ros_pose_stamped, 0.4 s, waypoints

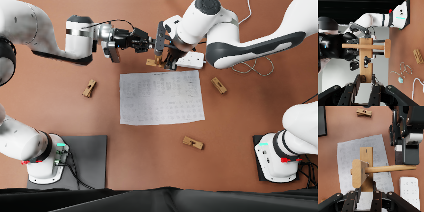R 304 -17 279, 1 28 -96, 99 -11 -2, 27. L 376 30 314, -18 -98 0, -3 1 -100, 27. Camera -165 29 1102, 33 -1 -94, -1 -100 1
right_pose: {position: {x: 0.3038, y: -0.0173, z: 0.2785}, orientation: {x: -0.739, y: -0.658, z: -0.101, w: 0.103}}
right_gripper: {position: 0.0268}
left_pose: {position: {x: 0.3763, y: 0.0300, z: 0.3137}, orientation: {x: -0.052, y: -0.706, z: 0.702, w: 0.074}}
left_gripper: {position: 0.0266}

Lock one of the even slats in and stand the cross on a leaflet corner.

right_pose: {position: {x: 0.3052, y: -0.0225, z: 0.2892}, orientation: {x: -0.734, y: -0.668, z: -0.103, w: 0.064}}
right_gripper: {position: 0.0000}
left_pose: {position: {x: 0.3765, y: 0.0290, z: 0.3136}, orientation: {x: -0.052, y: -0.706, z: 0.702, w: 0.074}}
left_gripper: {position: 0.0003}
